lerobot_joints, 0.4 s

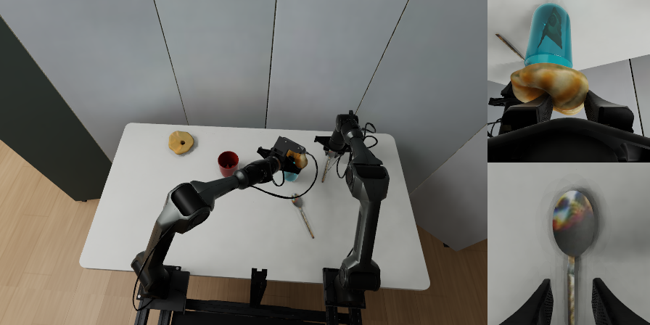R joints 2 138 -113 -3 64 20, 499 -315 56, 8 -3 -100, -32 -95 0, 30. L joints -47 122 -91 47 19 -56, 419 -114 156, 65 -41 -64, 53 85 0, 39. Camera -153 8 1054, 51 3 -86, 3 -100 -1
{"right_j1.pos": 2.3, "right_j2.pos": 138.1, "right_j3.pos": -112.5, "right_j4.pos": -3.2, "right_j5.pos": 64.1, "right_j6.pos": 19.7, "right_grip.pos": 30, "left_j1.pos": -47.0, "left_j2.pos": 122.3, "left_j3.pos": -91.1, "left_j4.pos": 46.8, "left_j5.pos": 19.3, "left_j6.pos": -56.3, "left_grip.pos": 39}

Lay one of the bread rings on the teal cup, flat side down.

{"right_j1.pos": 2.4, "right_j2.pos": 139.1, "right_j3.pos": -110.7, "right_j4.pos": -3.3, "right_j5.pos": 61.7, "right_j6.pos": 20.0, "right_grip.pos": 30, "left_j1.pos": -47.3, "left_j2.pos": 123.4, "left_j3.pos": -90.4, "left_j4.pos": 51.9, "left_j5.pos": 17.9, "left_j6.pos": -61.0, "left_grip.pos": 34}
